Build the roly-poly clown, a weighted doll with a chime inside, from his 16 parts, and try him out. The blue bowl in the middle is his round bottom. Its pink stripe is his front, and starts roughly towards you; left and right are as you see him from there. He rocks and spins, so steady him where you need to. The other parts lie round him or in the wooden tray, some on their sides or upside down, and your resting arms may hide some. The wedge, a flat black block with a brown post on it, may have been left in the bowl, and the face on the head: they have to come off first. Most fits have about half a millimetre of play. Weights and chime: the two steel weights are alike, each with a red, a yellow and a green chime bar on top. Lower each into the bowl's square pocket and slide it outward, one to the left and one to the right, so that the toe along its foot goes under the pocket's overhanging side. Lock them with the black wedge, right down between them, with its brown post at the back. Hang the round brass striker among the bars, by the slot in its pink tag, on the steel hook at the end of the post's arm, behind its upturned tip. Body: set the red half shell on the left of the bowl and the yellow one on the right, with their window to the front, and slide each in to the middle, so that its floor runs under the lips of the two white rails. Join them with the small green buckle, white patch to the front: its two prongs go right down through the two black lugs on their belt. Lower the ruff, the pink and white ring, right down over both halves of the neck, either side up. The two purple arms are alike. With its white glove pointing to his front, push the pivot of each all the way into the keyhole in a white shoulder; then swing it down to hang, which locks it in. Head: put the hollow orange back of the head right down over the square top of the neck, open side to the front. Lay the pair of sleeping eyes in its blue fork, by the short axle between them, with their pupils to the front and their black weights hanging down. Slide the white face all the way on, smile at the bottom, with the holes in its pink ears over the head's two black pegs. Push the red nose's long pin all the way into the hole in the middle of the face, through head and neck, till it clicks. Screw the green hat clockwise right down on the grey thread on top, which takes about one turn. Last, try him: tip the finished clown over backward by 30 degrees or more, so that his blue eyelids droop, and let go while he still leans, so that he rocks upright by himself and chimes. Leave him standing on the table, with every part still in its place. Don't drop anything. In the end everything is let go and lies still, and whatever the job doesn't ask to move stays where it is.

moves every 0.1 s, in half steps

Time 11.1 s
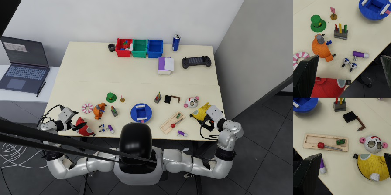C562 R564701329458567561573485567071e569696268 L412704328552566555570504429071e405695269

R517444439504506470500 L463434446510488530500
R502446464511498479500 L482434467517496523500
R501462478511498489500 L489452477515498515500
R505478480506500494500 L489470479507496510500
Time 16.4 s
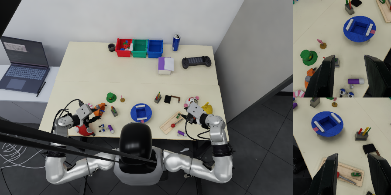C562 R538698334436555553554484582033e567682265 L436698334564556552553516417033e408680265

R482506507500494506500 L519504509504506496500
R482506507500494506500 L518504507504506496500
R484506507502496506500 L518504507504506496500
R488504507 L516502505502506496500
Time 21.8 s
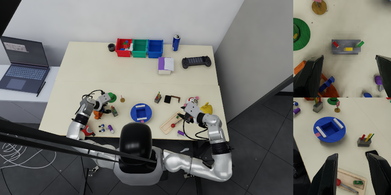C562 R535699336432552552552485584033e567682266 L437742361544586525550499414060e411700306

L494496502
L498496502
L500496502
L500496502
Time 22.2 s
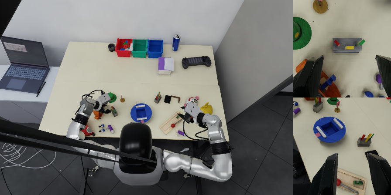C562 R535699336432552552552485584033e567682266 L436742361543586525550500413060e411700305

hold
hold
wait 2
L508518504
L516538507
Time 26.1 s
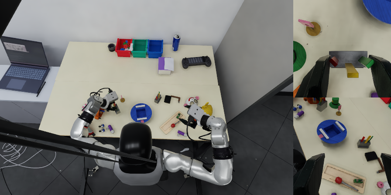C562 R536693330431550553552483584064e566683262 L448740363547585524545500411044e414701311

R509452451510494503500 L559482483496514498490
R511446445512494503500 L569476482498518496490
R498476456516490505500 L569482480496518498490
R486504469523488509500 L571484480494520500490
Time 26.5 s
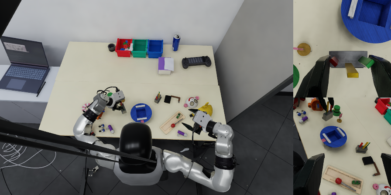C562 R538686322428542555550475583064e565686256 L460735361551584519535500406044e418700315

R481522477523486509500 L569484480496520502490
R472548496521484509500 L567490480496518504490
R466566508518486507500 L569496482496518506490
R465578514518486507500 L569496484498520506490
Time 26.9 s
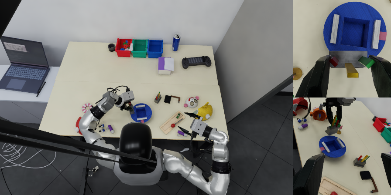C562 R534692321422528555545464582064e564695253 L474731358552585512523500403044e424699321

R465580516516488505500 L560506491498518508490
R463582518514488505500 L550514495498514508490
R461582518512490505500 L548518499501514510490
R459582518512490503500 L528514502500508508490
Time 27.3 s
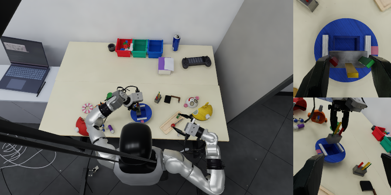C562 R528704325418518554543457579064e564704254 L483732357551586506512500401044e431698325

R457582518512490503500e495560526 L510510503
R459582518510490503500e492564528 L498508504
R457582518508490502500 L500506502
R455584516506490500500 L500504502
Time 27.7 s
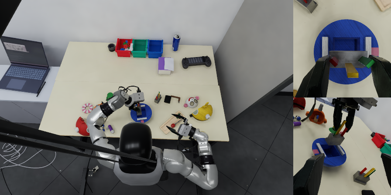C562 R522717330416510553542450576064e562716260 L484732357550587506512500401044e432698326

R455580516506490500500 L500504502
R453580517506490502500
R451578517506490500500
R451576517506490500500
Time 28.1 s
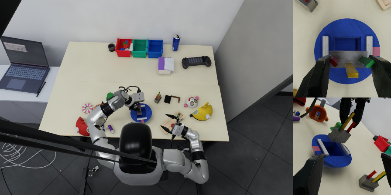C562 R515729335414505551541447574064e557727266 L484733357549587506512500401044e433698326

R451574517506490498500
R453570517506492498500
R459560512506492498500
R466548506504492498500
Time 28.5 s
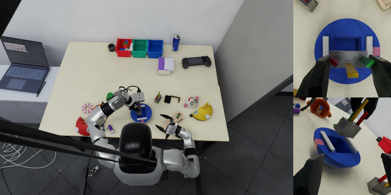C562 R509740340413503549540445573064e550734273 L484733357549587506512500401044e433698326

R470536504504492498500
R474528503504494500500
R476522503504494500500
R480518501504494500500
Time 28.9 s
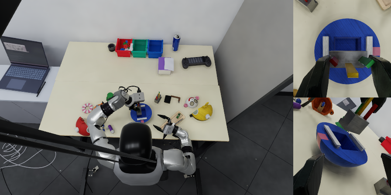C562 R506746341413502548539444573064e547737276 L484733357549587506512500401044e433698326

R482514499504494498500
R482512499504494498500
R482510499504494500500
R482510499504494500500
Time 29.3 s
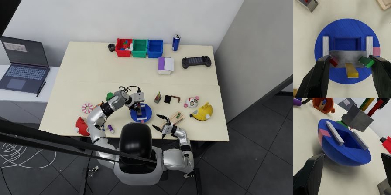C562 R504748342412501548539443573064e545737278 L484733357549587506512500401044e433698326

R482508497504494500500
R486502497504494498500
R488498495504494498500
R490494495504494500500
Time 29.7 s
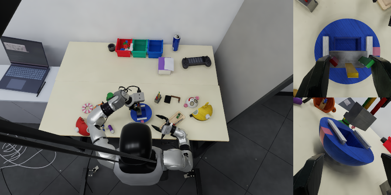C562 R504750343412501548538443572064e544738279 L484733357549587506512500401044e433698326

R490494495
R490494495
R490494495
R492494496
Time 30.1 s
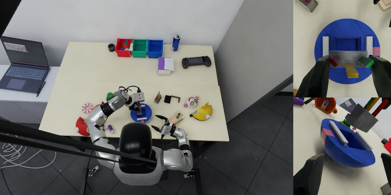C562 R503749342411501546537442573064e544738280 L484733357549587506512500401044e433698326

R496496498
R498496500
hold
hold
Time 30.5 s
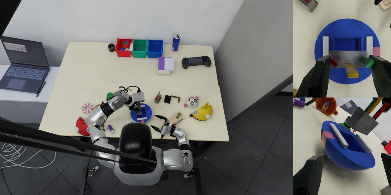C562 R502749342411501545536441572064e544738280 L484733357549587506512500401044e433698326

hold
hold
L500510498502500498490
L502516498
L502516496
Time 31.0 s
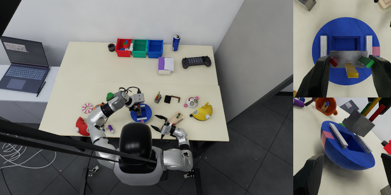C562 R502749342411500546537442572064e544738280 L484735357549587506512500401044e432699325

L502512500
L502514498
L502514500
L502514500
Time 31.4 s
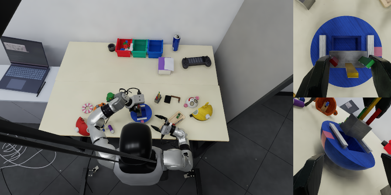C562 R502749342411500546537442572064e544738280 L484737357549587506512500401044e432701325

L502514500
L500510500
L500506500
hold
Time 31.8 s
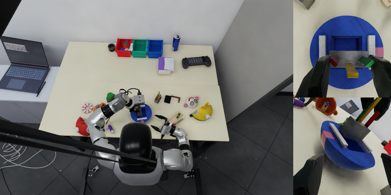C562 R502749342411500546537442572064e544738280 L484738357549587506512501401044e432702325

hold
hold
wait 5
L500502500
L500506500
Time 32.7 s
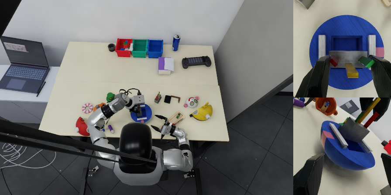C562 R502749342411500546537442572064e544738280 L484739357549587506512500401044e432702325

L500508500502500498490
L500508500
L500508500
L498508500
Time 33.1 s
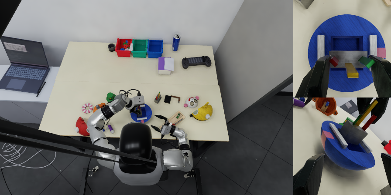C562 R502749342411500546537442572064e544738280 L484740357550586507512501401044e432703324

L498506500
hold
hold
hold
L500512502
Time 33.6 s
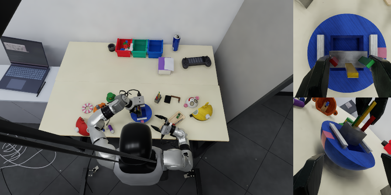C562 R502749342411500546537442572064e544738280 L484741357550586507512501401044e431704324

L500522502
L500526502
L498518500
L500516500
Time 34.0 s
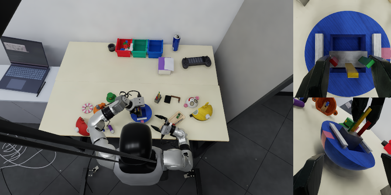C562 R502749342411500546537442572064e544738280 L484744357551586507512501401044e431706324

L500516500
L500520500
L498520500
L500520500
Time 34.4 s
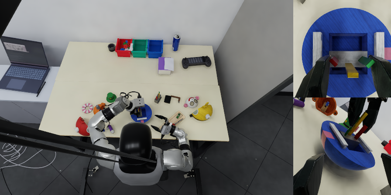C562 R502749342411500546537442572064e544738280 L484747357551586507512501401044e431708323

L500514500
L500508500
L500504500
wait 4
L498504500
L498506500
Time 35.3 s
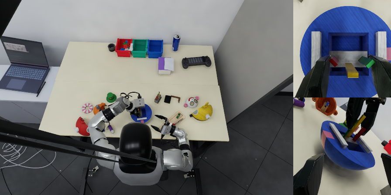C562 R502749342411500546537442572064e544738280 L484748357551586507512501401044e432708323

L498506500
L498506500
L498506500
L498504500
L498504500
L498504500
L498504500
L498504500
L498504500
L498504500
L498504500
L498504500
L498504500
L494504500
L490504501
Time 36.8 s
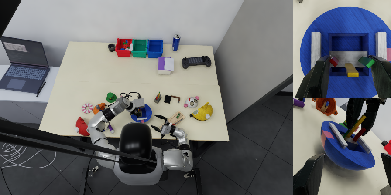C562 R502749342411500546537442572064e544738280 L484748357551586507511501401044e431708323

L486504499
L482506499
L478506499
L476504499
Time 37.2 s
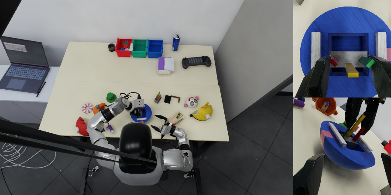C562 R502749342411500546537442572064e544738280 L484748356553585507508503400044e430708322

L478504501498494502490
L480504501496494502490
L484504501496494502490
L484504501496494504490
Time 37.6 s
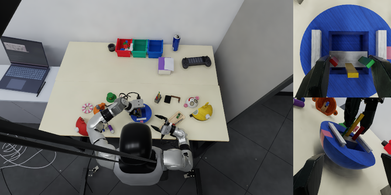C562 R502749342411500546537442572064e544738280 L483748356553585507508503400044e429708322

L484504501496494504490
L484504501496494504490
L488504501
L490504501
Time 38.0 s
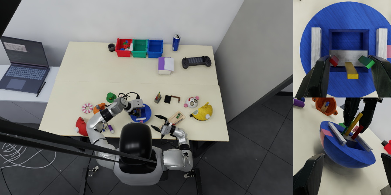C562 R502749342411500546537442572064e544738280 L482748356552585507510502400044e429708322

L494504500
L496504500
L496504500
L496504500
L496504500
L496504500
L496504500
L496504500
L496504500
L496504500
L492504500500500500490
L488504501500500498490
L486504499500500496490
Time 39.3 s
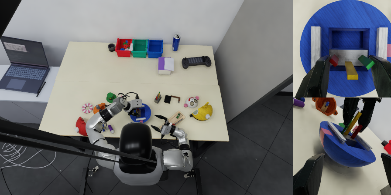C562 R502749342411500546537442572064e544738280 L481748356553585507509502400044e428708321

L484504499500500496490
L490504501
L496504500
L498504500
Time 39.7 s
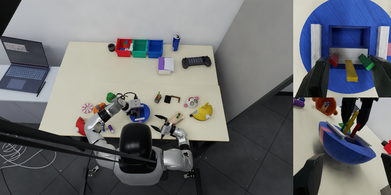C562 R502749342411500546537442572064e544738280 L480748356554584506509502400044e427709320

hold
L498504500
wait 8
L496504500
L494504500502500498490
L494506500502500496490
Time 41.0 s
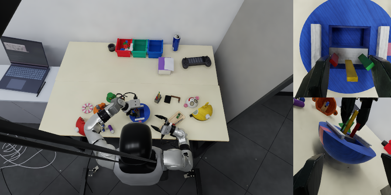C562 R502749342411500546537442572064e544738280 L479748356555583506509502400044e426709320

L492506500
L492506500500498496490
L492506500
L492506500500498496490
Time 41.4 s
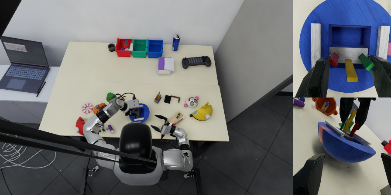C562 R502749342411500546537442572064e544738280 L478749356557582507508502400044e425709318

L490506501
L490506501500498496490
L490508501
L492506500
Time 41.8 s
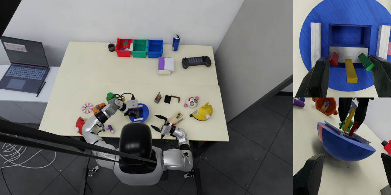C562 R502749342411500546537442572064e544738280 L477749356559581507508502400044e424710317

L494506502
L496506502
L496506502
L496506502
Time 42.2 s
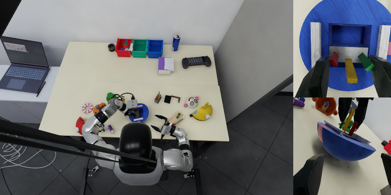C562 R502749342411500546537442572064e544738280 L477749356559580507508502400044e424710317

L496506500
L496506500
L496506502
L496506502
L496506502
L496506500
L496506500
L496506500
L498504502
L500502502498498504490
L502500502
L504498500500502506490
L506496500502502506490
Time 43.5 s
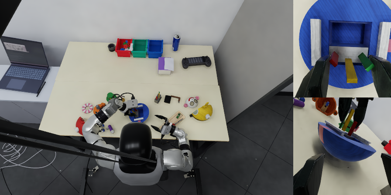C562 R502749342411500546537442572064e544738280 L477749356556582506510501400044e424709318

L510496499502504506490
L512494501502504506490
L512494501
L510496501500502504490
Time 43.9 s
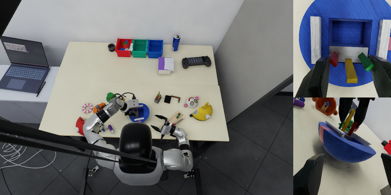C562 R502749342411500546537442572064e544738280 L477749356553585506510501401044e425708319

L512496501500502504490
L512496501502504504490
L512496499502504504490
L512496499502504504490
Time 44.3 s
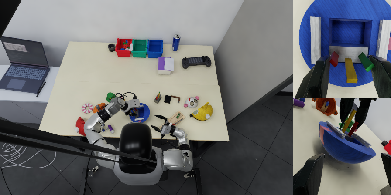C562 R502749342411500546537442572064e544738280 L477749356550586506510501401044e427707320

L512496501502504506490
L512496501502504506490
L512496501500504506490
L512496499
